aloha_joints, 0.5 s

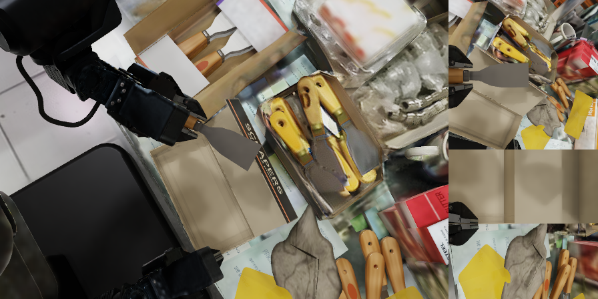R joints 43 -21 26 -130 -30 30 -46, 206 -135 54, 64 -5 -77, -10 -100 -1, 2. L joints -20 45 -50 -145 61 77 31, 285 48 186, 44 -42 -79, -85 -47 -23, 21. Camera 239 -122 951, 9 14 -99, 85 -52 0
[-0.355, 0.784, -0.879, -2.529, 1.066, 1.348, 0.545, 0.20, 0.755, -0.373, 0.450, -2.271, -0.518, 0.519, -0.799, 0.02]

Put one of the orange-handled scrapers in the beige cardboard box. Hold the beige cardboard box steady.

[-0.808, 0.640, -1.564, -2.340, 0.585, 1.244, 0.117, 0.00, 0.753, -0.375, 0.452, -2.271, -0.518, 0.518, -0.801, 0.00]
